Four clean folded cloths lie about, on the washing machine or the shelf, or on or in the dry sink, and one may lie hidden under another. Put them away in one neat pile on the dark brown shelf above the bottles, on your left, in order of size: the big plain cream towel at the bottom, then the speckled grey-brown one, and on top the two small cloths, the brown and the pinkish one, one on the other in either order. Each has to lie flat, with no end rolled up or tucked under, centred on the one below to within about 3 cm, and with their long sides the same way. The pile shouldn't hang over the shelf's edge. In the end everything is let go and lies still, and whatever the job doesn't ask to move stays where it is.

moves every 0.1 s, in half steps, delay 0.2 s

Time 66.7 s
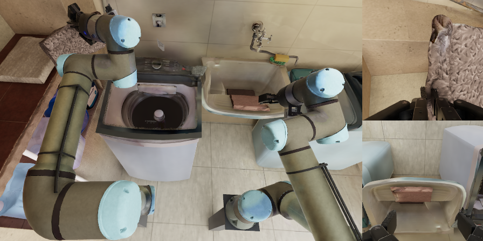C558 R598667376501589546400499503088 L407609414423530557524596482010

hold
L482496511500496500490
L429486542502486502490
L351476580502472502490
L269472605501460504490
L198482602501452504490
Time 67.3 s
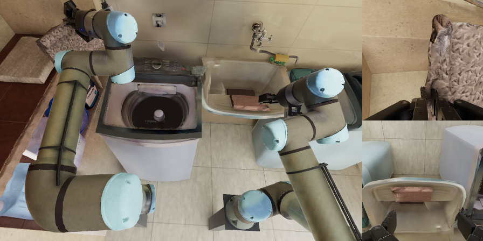C558 R598667376501589546400499503088 L399607418420529553524596484010

L287494562502468502490
L263506537502466502490
L231516512502462502490
L256516507499466504490
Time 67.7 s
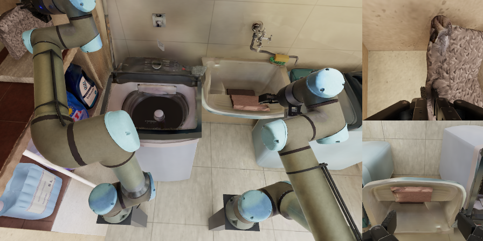C558 R598667376501589546400499503088 L355604433409527532525596491010

L285526484500472502490
L314526471500476502490
L305526463502474502490
L414514482500488502490
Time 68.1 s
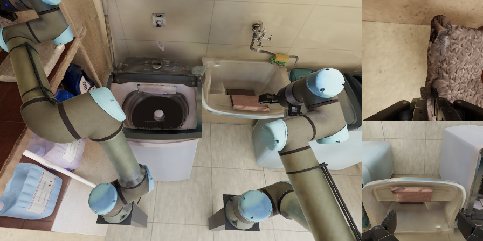C558 R598667376501589546400499503088 L314607433404525513525597497010

L479504494
hold
hold
hold
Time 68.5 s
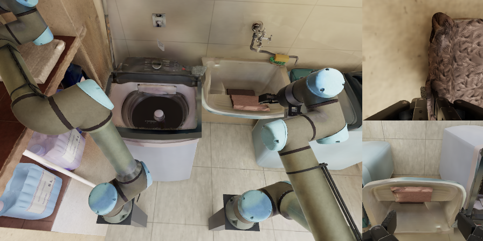C558 R598667376501589546400499503088 L296610430403524505524597499010

hold
L506504503500502498490
L517512509500504492490
L534526516501506484490
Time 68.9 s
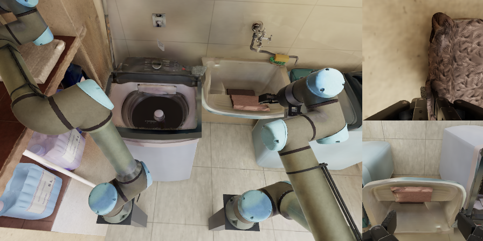C558 R598667376501589546400499503088 L296610430403524505524597499010

L551540520501506476490
L570554519500506467490
L585564514499506463490
L599572506500504459490
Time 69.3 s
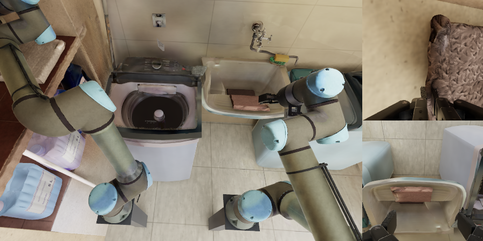C558 R598667376501589546400499503088 L302616432407535508535594498010

L607576494498500459490
L611574482496498458490
L607568473495496462490
L595558471496494469490
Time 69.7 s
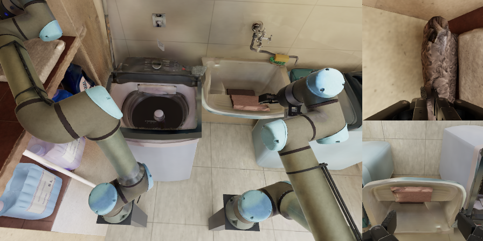C558 R598667376501589546400499503088 L322631432420560508560580495010

L576544474496494477490
L548526481497496485490
L522510490500498492490
L507502497
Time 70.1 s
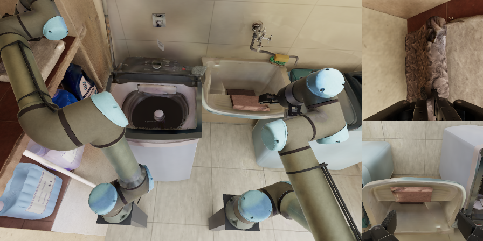C558 R598667376501589546400499503088 L335639428430572504571570495010

hold
hold
hold
hold
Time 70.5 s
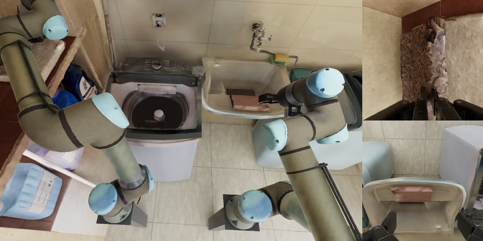C558 R598667376501589546400499503088 L337640427432573504573568496010

L511506498499500496490
L521514498500500492490
L529520499498500489490
L529518499500500490490
L529520499500500490490
L529520499500500488490
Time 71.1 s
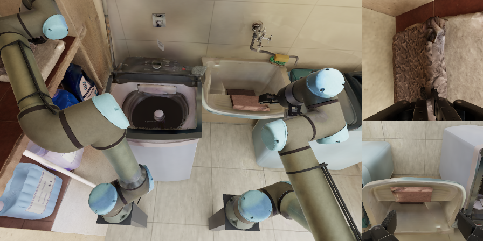C558 R598667376501589546400499503088 L341643427436577503577564495010

L529520499500500490490
L529516499498500489490
L531514500498500489490
L533510500498500487490
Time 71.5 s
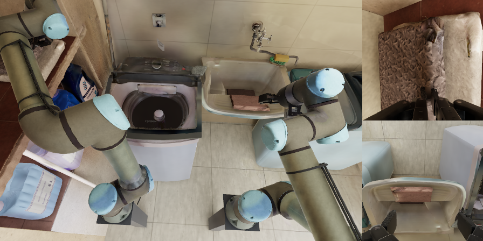C558 R598667376501589546400499503088 L346647426441581503581559496010

L533514500500500488490
L533514500500500488490
L535514498500502488490
L529510499500502490490
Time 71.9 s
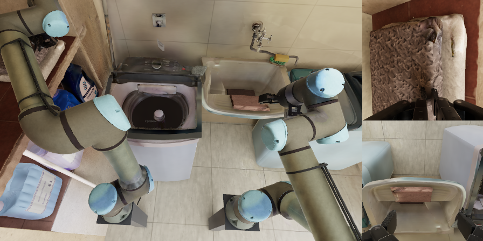C558 R598667376501589546400499503088 L351648426447585503585553496009

L516504499499500494514
L506502501498500498514
L502500502500500500514
L502502502500500500505
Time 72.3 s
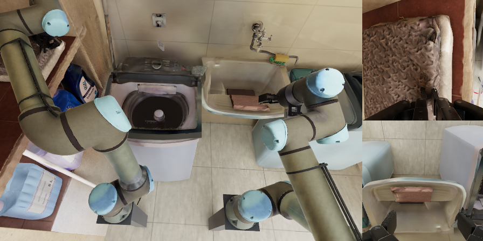C558 R598667376501589546400499503088 L355650426452587503587548495014

hold
hold
hold
hold
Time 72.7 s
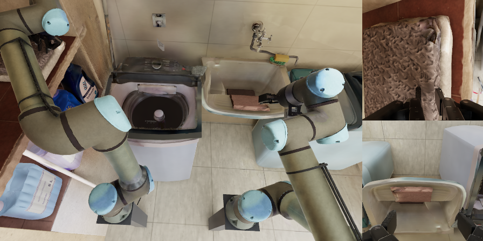C558 R598667376501589546400499503088 L355649426452588503587548495024

hold
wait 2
L506492499500500502526
L514482499499500504526
L521474498501500506525
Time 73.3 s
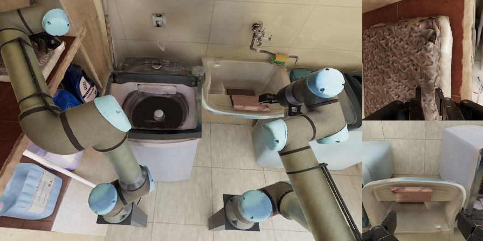C558 R598667376501589546400499503088 L355650426451587503587549495024

L523470498501500506512
L519476497501500506500
L519476497501500506500
L519476497
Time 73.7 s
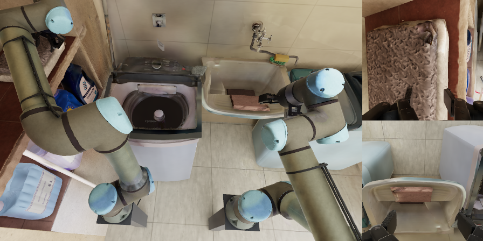C558 R598667376501589546400499503088 L359646426449586503586551495049

L521470498501500506500
L521470498501500506500
L517478497501500506500
L511484496
